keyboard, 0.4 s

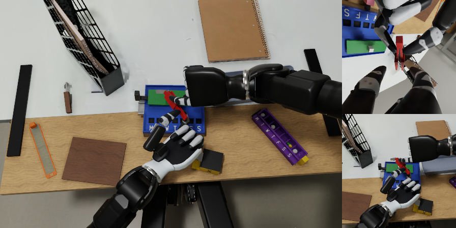R 16 686 367, -65 69 32, -76 -53 -38, 38, tips 9 42 211, 14 94 203, -3 54 137, -25 64 135, -47 75 135. L 24 694 333, 9 -50 86, 74 61 28, 7, tips 9 64 194, 17 125 183, 25 88 133, 47 95 126, 69 106 120. Camera 891, 0 91 42, 100 0 0

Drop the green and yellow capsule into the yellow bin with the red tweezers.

R> a8 f8 w3 x4 L> x7
